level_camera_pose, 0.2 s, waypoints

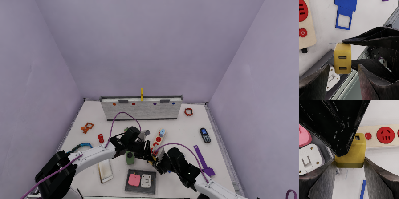R 56 785 249, -71 56 42, 51 0 86, 40. L 21 763 264, 77 63 4, 60 -71 -36, 45. Camera 880, 2 72 69, 100 -3 0
R514696312429556542551500586040 L505691316577563504560429464045

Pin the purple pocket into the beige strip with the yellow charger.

R514696312429556543551500586000 L506692316577563505560429464045
